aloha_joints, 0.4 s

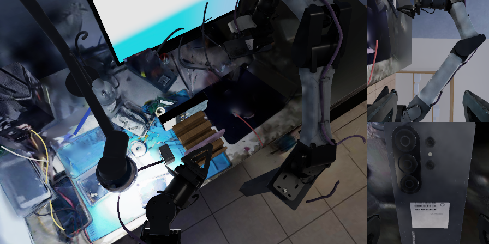R joints -38 143 126 -74 -5 -95, 384 -590 42, 3 8 -100, 84 -54 -2, 89. L joints -51 112 45 65 34 -90, 229 -127 179, 8 -100 -2, 2 -2 100, 61. Camera 184 12 762, 23 -26 -94, -75 -66 0
[-0.892, 1.946, 0.793, 1.129, 0.596, -1.570, 0.68, -0.659, 2.494, 2.193, -1.299, -0.084, -1.654, 1.00]

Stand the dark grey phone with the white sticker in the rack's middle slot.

[-0.892, 1.946, 0.793, 1.129, 0.596, -1.570, 0.67, -0.655, 2.493, 2.133, -1.227, -0.079, -1.650, 1.00]
